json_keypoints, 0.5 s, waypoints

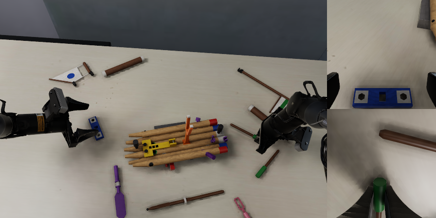R 385 -294 18, 7 14 -99, -88 47 0, 12. L 368 239 68, 45 -74 -50, -85 -52 0, 96. Camera -8 -31 734, 55 6 -83, 10 -99 0
{"right": {"points": [376.5, -310.6, 136.2, 399.4, -301.8, 17.6, 371.1, -286.7, 17.6]}, "left": {"points": [313.7, 327.1, 128.1, 318.8, 208.4, 67.9, 417.4, 269.0, 68.0]}}

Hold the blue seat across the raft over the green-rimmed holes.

{"right": {"points": [374.9, -310.6, 135.5, 403.5, -304.5, 16.7, 361.9, -282.1, 17.3]}, "left": {"points": [313.6, 327.1, 128.4, 318.2, 208.1, 68.2, 417.5, 269.3, 67.8]}}
